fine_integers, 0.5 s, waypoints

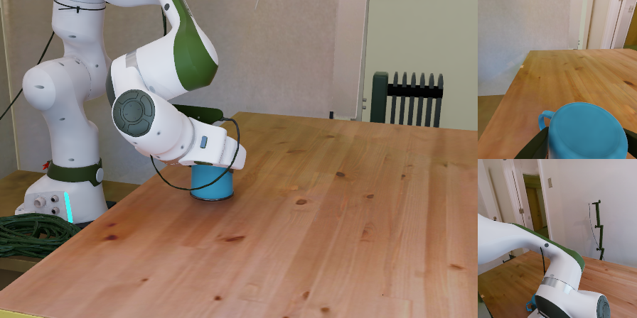R 383 -163 62, 11 85 -52, 99 -13 -1, 82. Camera 726 -1321 466, -23 92 -31, 97 24 0
38251,-16349,6199,-17182,-15022,-9632,8155

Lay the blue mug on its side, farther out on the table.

39975,-14748,10223,-18973,-17602,-6719,6622
